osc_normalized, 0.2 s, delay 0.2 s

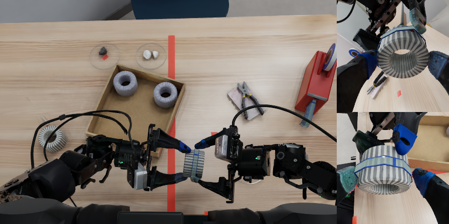R 185 -47 142, 9 91 -40, 99 -13 -7, 69. L 184 -26 138, -13 -99 -1, -70 10 -70, 62. Camera -1 -11 865, 39 3 -92, 2 -100 -3

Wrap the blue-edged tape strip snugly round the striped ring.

[-0.002, 0.000, 0.000, -0.004, 0.003, 0.003, -0.25, 0.000, 0.000, 0.000, 0.000, 0.000, 0.000, 0.01]
